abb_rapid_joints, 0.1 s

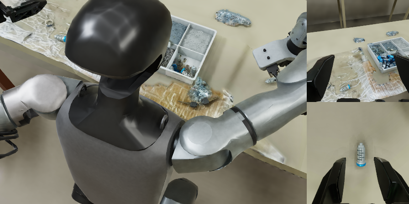R joints -109 -60 120 53 35 -50 78, 319 -236 27, -8 6 -99, 80 60 -2, 37. L joints 66 51 116 -23 -98 50 -48, 152 286 230, 90 -33 -27, -34 -94 3, 82. Camera -162 -136 680, 40 19 -90, 42 -91 -1
T_ROB_R: MoveAbsJ [-108.6,-59.8,120.3,52.9,35.1,-50.0,77.8], vmax, fine, tool0;
T_ROB_R: g_MoveTo 36.9;
T_ROB_L: MoveAbsJ [65.6,51.3,115.7,-22.8,-98.4,50.1,-47.7], vmax, fine, tool0;
T_ROB_L: g_MoveTo 81.8;

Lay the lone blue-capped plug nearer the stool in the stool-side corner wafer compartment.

T_ROB_R: MoveAbsJ [-107.8,-59.4,120.8,53.0,33.4,-50.2,75.1], vmax, fine, tool0;
T_ROB_R: g_MoveTo 35.8;
